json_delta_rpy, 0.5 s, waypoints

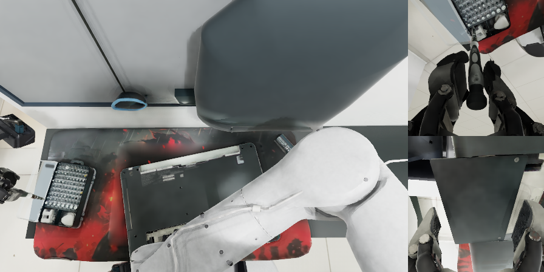R 130 86 26, 5 1 -100, 98 20 5, 90. L 264 398 198, -7 -4 -100, -55 -83 8, 16. Camera 187 9 760, 33 1 -94, 0 -100 -1

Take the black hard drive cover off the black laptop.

{"right": {"position": {"x": 6.7, "y": 2.1, "z": 2.8}, "rotation": {"roll": 0.3, "pitch": -1.7, "yaw": 0.0}}, "left": {"position": {"x": -0.1, "y": 0.2, "z": 0.0}, "rotation": {"roll": 0.0, "pitch": 0.1, "yaw": 0.0}, "grip": 0.00}}
